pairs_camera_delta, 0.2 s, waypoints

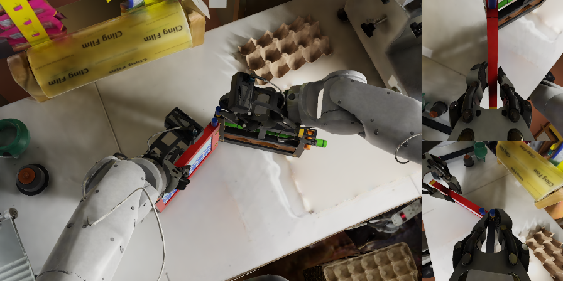R 25 -62 941, -86 2 50, 14 -95 29, 11. L -62 50 941, 32 -13 94, 78 60 -18, 19. Camera 1063, 0 -30 -95

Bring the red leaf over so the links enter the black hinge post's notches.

R: position x=+0 y=+2 z=+5 rotation rx=-0.2 ry=+0.1 rz=+0.0 grip=-11 | L: position x=+0 y=+0 z=+0 rotation rx=-0.1 ry=+0.0 rz=+0.1 grip=-15
